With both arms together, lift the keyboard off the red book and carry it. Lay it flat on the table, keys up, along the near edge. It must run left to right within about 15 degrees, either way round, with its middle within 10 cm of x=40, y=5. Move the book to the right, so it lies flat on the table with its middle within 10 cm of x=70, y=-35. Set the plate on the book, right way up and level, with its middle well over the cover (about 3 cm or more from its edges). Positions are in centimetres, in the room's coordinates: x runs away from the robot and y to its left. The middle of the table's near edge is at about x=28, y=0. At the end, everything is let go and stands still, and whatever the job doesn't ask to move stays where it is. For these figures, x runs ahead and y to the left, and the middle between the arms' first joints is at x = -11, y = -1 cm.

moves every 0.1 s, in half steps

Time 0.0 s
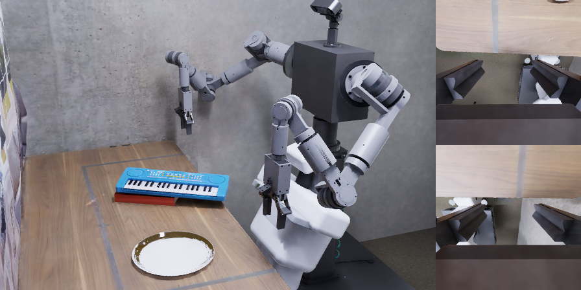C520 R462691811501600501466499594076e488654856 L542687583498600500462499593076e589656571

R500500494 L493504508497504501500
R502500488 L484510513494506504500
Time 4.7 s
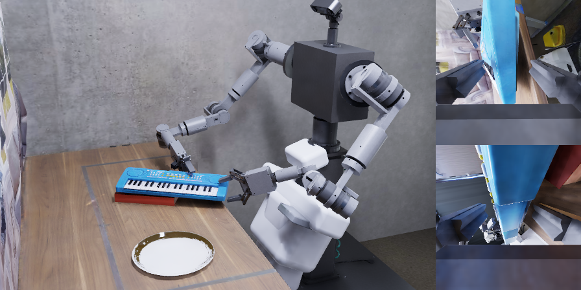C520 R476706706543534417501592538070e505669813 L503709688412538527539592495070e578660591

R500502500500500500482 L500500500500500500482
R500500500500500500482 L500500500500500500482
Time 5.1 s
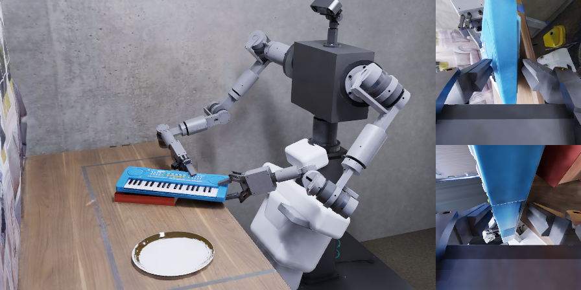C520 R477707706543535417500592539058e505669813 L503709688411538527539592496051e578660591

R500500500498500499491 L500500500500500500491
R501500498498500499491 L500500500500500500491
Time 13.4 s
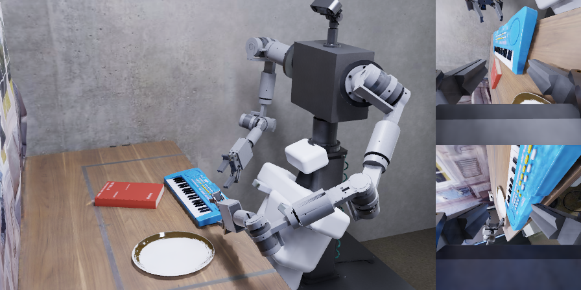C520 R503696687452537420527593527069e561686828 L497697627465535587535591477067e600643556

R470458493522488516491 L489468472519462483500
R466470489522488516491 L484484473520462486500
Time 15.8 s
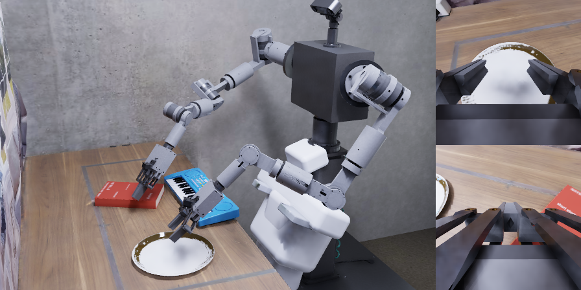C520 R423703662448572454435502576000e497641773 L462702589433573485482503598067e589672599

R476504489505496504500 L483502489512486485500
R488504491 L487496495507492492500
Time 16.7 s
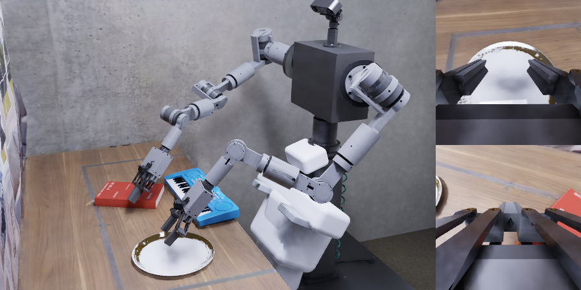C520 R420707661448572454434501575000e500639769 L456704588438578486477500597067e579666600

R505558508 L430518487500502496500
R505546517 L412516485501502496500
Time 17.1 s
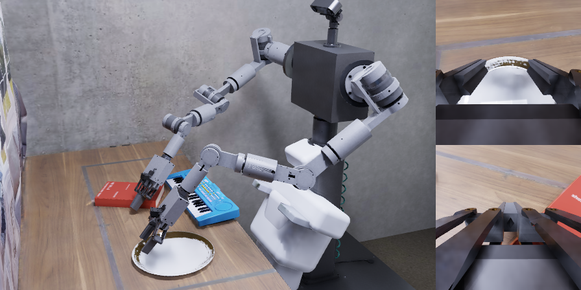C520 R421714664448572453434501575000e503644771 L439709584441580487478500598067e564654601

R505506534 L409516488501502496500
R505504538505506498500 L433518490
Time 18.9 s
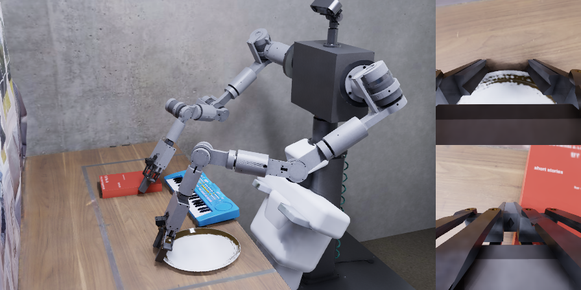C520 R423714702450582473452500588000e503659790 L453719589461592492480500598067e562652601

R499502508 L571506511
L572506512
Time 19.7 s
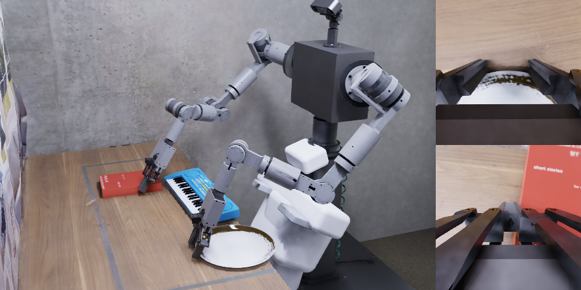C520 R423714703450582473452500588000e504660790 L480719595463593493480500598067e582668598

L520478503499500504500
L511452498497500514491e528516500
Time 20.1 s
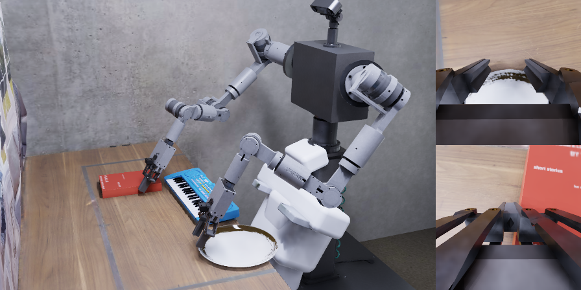C520 R423714703450582473452500588000e504660789 L484708594453588491484501599056e590671596

L538474495475544521482
L558488492470554523482
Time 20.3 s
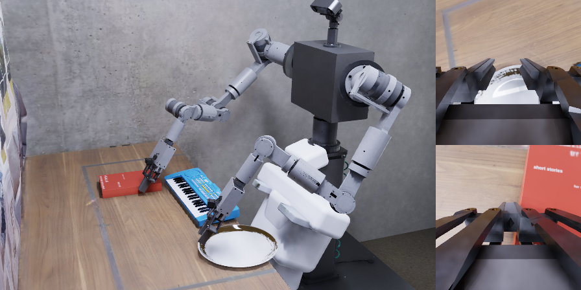C520 R423714703450582473453500588000e504660789 L488705594444582492501511599039e601673591

L571490492468560524490
L578494490466560524500
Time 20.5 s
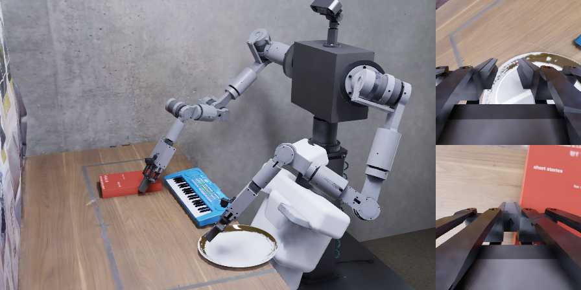C520 R423714703450582473453500588000e504660789 L495704593434575496522525594034e618673583

L577494492466560524500
L579496493466562524500
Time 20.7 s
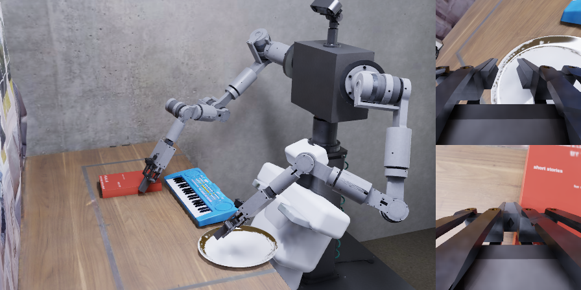C520 R423714703450582473453500588000e504660789 L502703593427569502541540582033e636668575

L579496495467562526500
L578496497468560524500
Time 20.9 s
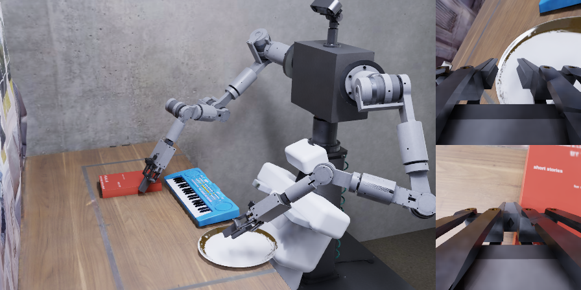C520 R423714703450582473453500588000e504660789 L510701593422562512553555565033e651658566

Re509502493 L580498497466560524500
Re509502493 L597502502461542524500
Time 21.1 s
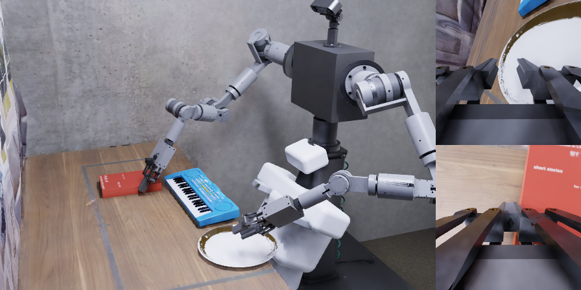C520 R423714703450582473452500588000e505660789 L518700592419556520558568545033e664646560

L618506505456524527500e643458557
L625512518454514528500
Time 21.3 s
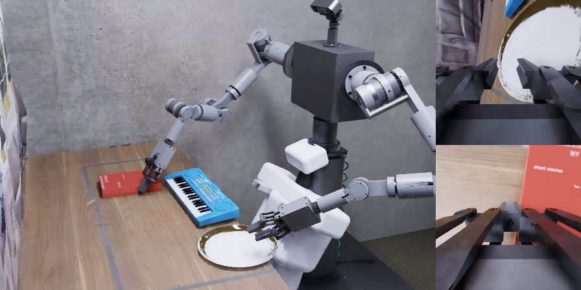C520 R423714703450582473452500588000e505660789 L530701593415550517553580527033e679643568

L627516521454508528500
L611516522463504525500
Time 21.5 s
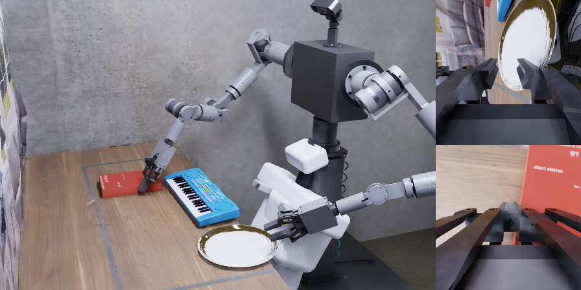C520 R423714703450582473452500588000e505660789 L543702596411543512545589511033e694643584

L593514519469502521500
L562508512478502513500
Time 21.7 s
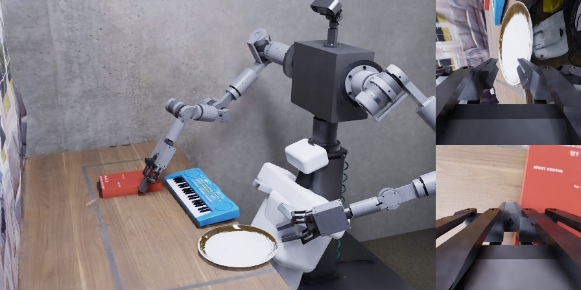C520 R423714703450582473453500588000e505660789 L551703598408538508539592501033e702641596

L540508508488502509500
L518504502494500504500
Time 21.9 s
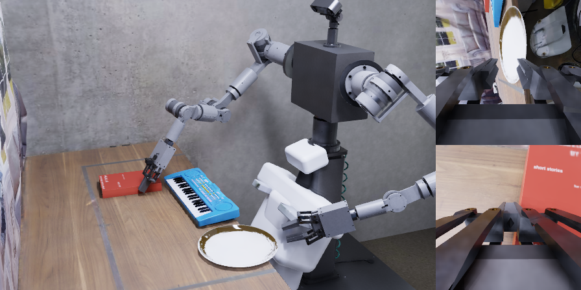C520 R423714703450582473453500588000e505660789 L554704598407536508536593498033e704640601

L506502500
hold
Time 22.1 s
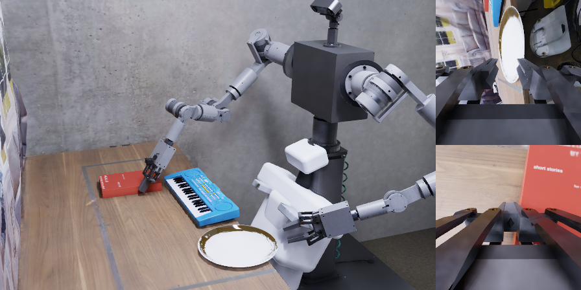C520 R423714703450582473453500588000e505660789 L554704598407536507536593498033e705640602

hold
hold
R498500512 L499512502
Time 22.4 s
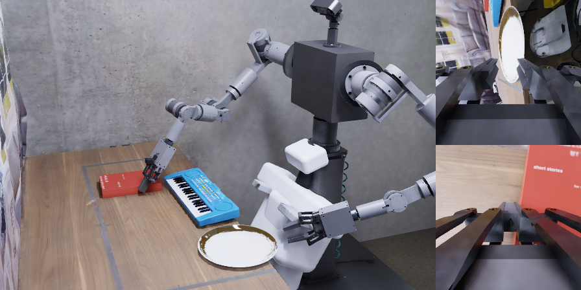C520 R423714703450582473452500588000e505661789 L555704598407536507536593498033e704640602

R494500523500496500500 L499522504
R491502537 L496538505
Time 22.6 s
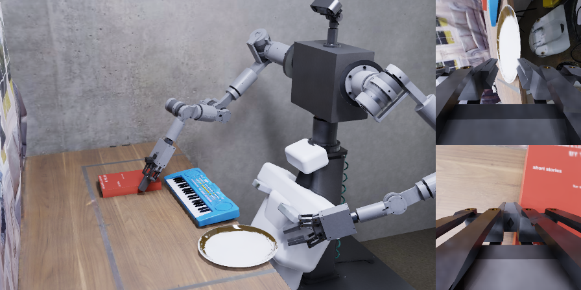C520 R422714706451582472451500587000e505662792 L555708598407536507536593497033e704642603

R490502545501496498500 L493550506
R488502549500492500500 L478540507
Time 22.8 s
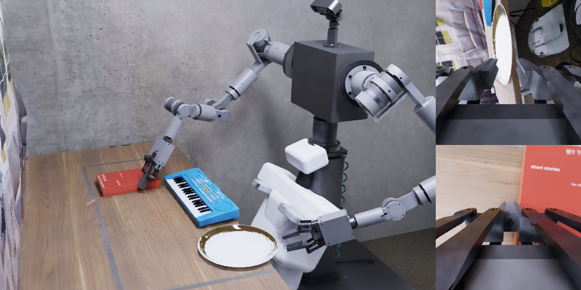C520 R421714710451582471449500586000e504663796 L554713599407536507536593497033e702645604

R488502549500492500500 L466526507
R485502548500488500500 L460518504
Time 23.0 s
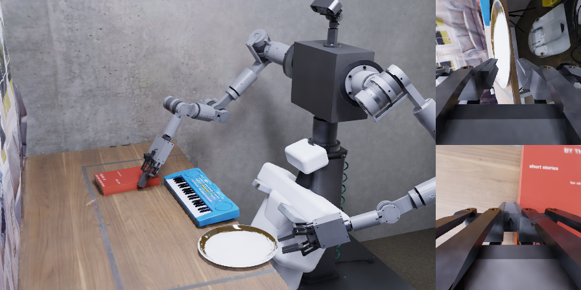C520 R420714715453582469445500584000e503665801 L550715599407536507536593497033e699649604

R483502545500482500500 L461518503
R483502545501482498500 L467514503
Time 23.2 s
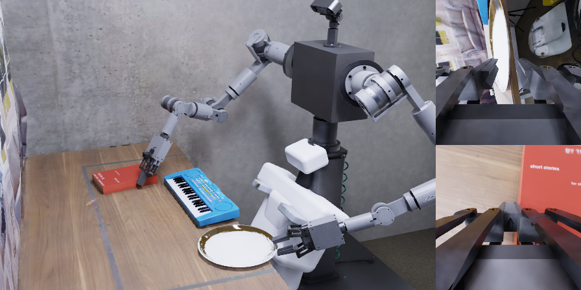C520 R418715719455583466439500580000e501666806 L546717600407536507536593497033e696652604

R482500544501482498500 L471510502
R490488528500488500500 L484506503500500500491
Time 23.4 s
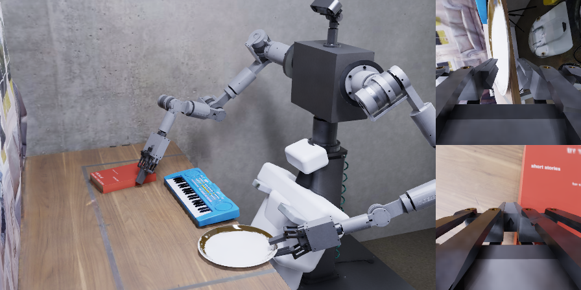C520 R417714724458583464435500576000e499666811 L543718600407536507536593497032e694654604

R497476514498494499500 L496502500500500500491
R504452506 L500500500500500500483
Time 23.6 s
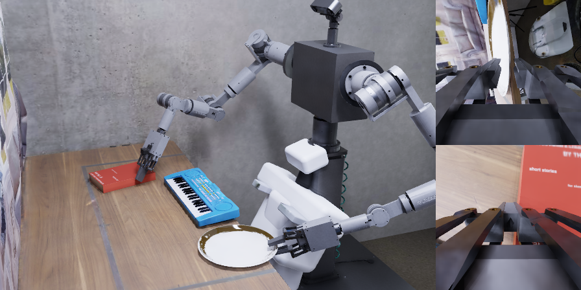C520 R417712725459583463433500574000e498665812 L543718600407536507536593497021e694655604

R509430503 L500500500500500500485
R519436535505508491537 L500500500500500500487
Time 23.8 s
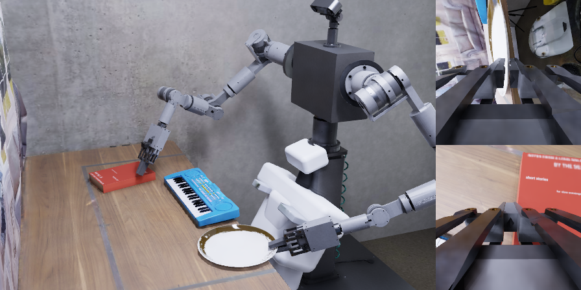C520 R419705727460584464434500575003e496664812 L543718600407536507536593497007e694655604

R528450568513516481537 L500500500500500500493
R533458595517518476531 L500500500500500500495
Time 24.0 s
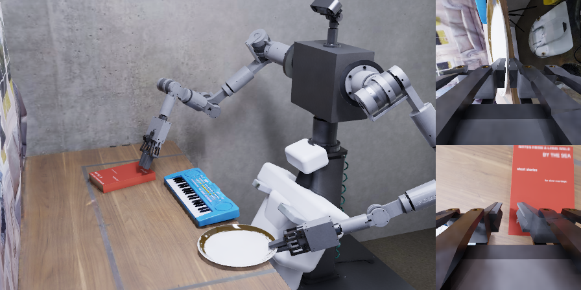C520 R422700736465589472439501579031e493661811 L543718600407536507536593497006e694655604

R535460609518520475512 L500500500500500500495
R534462615519520473500 L500500500500500500496
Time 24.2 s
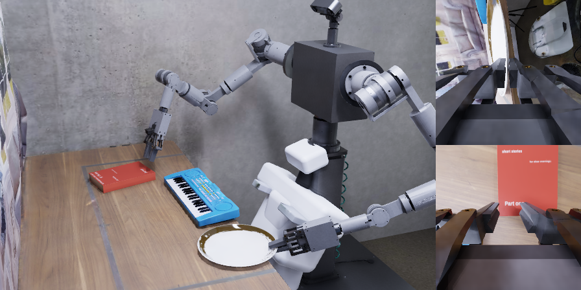C520 R426697748472594481445501584036e489657812 L543718600407536507536593497006e694655604

R536462611517520472500
R529468594515518478500
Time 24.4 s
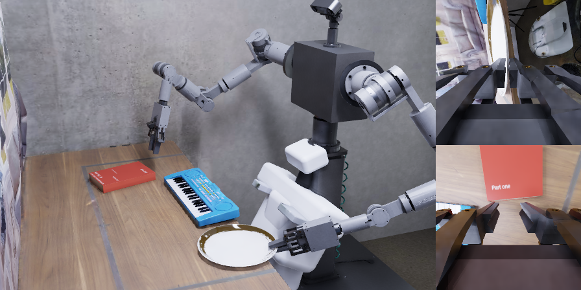C520 R430693759480597488452501588036e486654814 L543718600407536507536593497006e694655604

R525472577511514483500
R517482553507508488500
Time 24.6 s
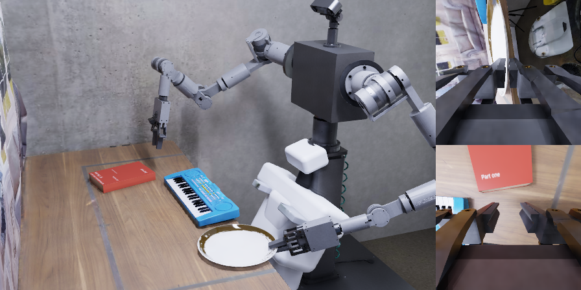C520 R432691767485599493456500590036e484652815 L543718600407536507536593497006e694655604

R509488533505506493500
R505494515
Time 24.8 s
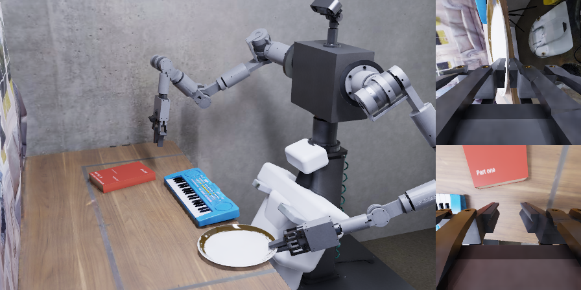C520 R433690769487599494457500590036e483651816 L543718600407536507536593497006e694655604

hold
hold
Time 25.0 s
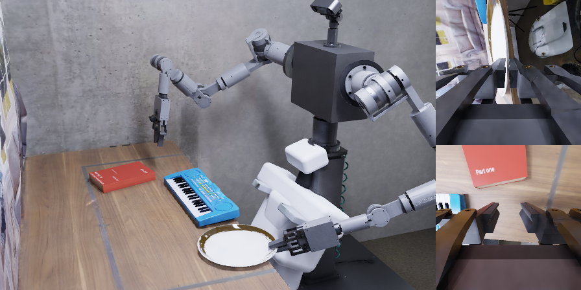C520 R433690770487599494457500590036e483651816 L543718600407536507536593497006e694655604

hold
L499488502
L497478501
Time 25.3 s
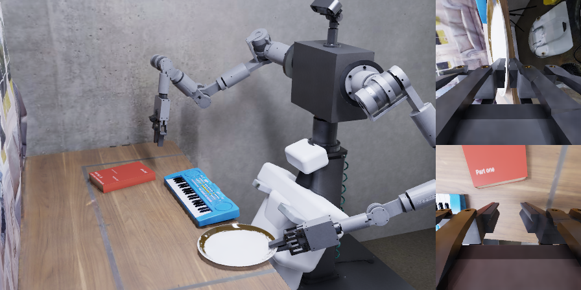C520 R433690770487599494458500591036e483651816 L543717600407536507536593497006e694654603

L496454500
L496434500
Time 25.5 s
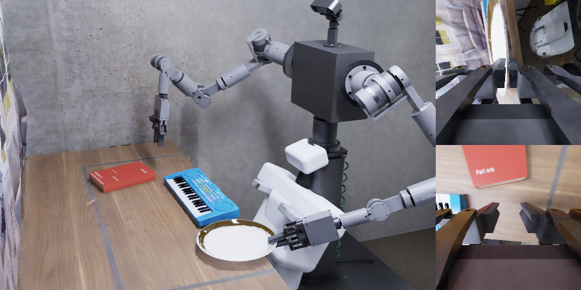C520 R433690770487599494458500591036e483651816 L542711600407536507536593497006e695653602

L485418512
L475410521
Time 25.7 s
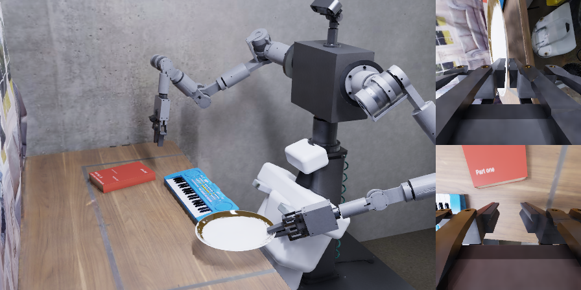C520 R433690770487599494458500591036e483651816 L541702602407536507536593497006e695651600

L453430547500506500496
L434454570500510500496
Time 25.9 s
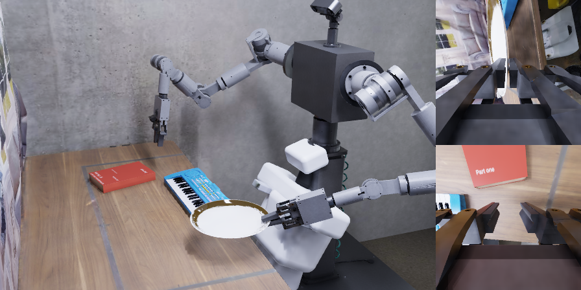C520 R433690770487599494458500591036e483651816 L535696608407537509537593496006e692654598

L415476586500510500496
L405488597500510500496
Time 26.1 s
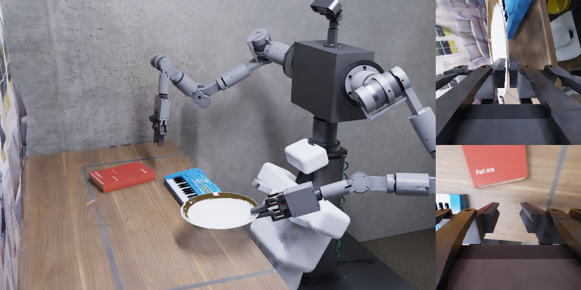C520 R433690770487599494458500591036e483651816 L526694617408537513537593495006e683661597

L403494603499512502496e384576491
L403496603499512502496e377566493
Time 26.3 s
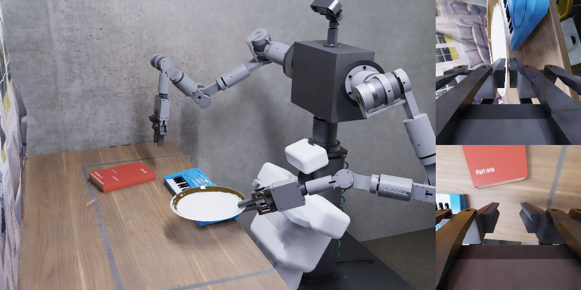C520 R433690770487599494458500591036e483651816 L516694628409537517536593494006e670669597

L401496600497510501496
L401494602500510500496
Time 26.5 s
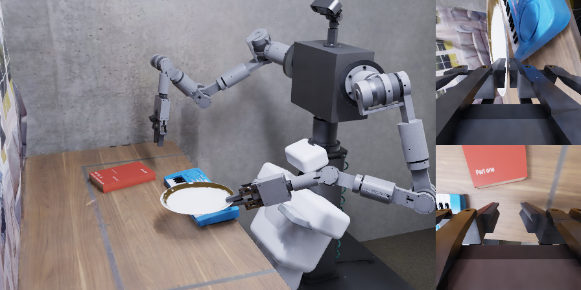C520 R433690770487599494458500591036e483651816 L506694638409537520536593492006e657675598

L403494603500512500496e366542517
L403494603500512500496
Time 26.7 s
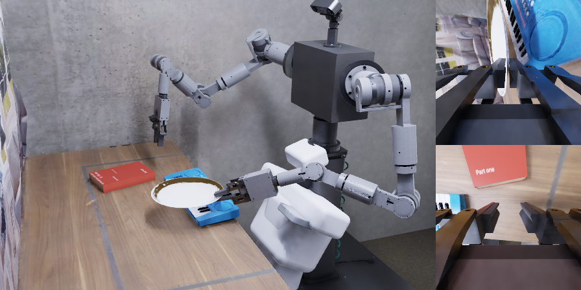C520 R433690770487599494458500591036e483651816 L496694649410538524536593490006e643679601

L403494601499510502496
L403494603499510502496
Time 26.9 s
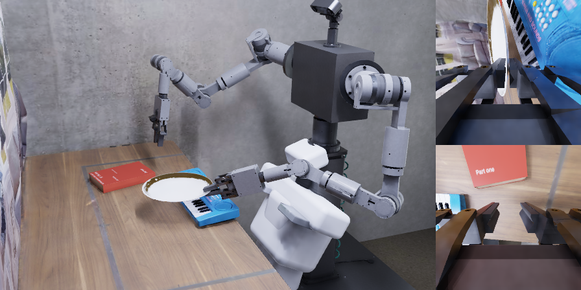C520 R433690770487599494458500591036e483651816 L486695660411538527536593488006e630682605

L404494603500510500496e371502533
L404492603502510501496e371492532
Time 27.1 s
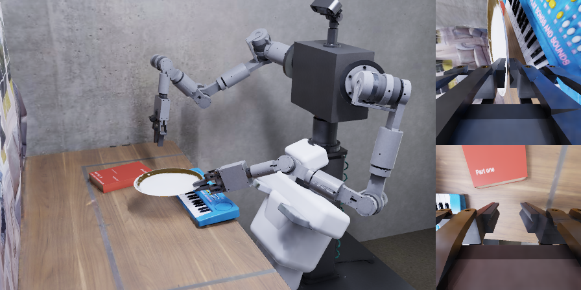C520 R433690770487599494458500591036e483651816 L476695670413538530536592487006e617682608

L403492603500512500496
L402492605500512500496
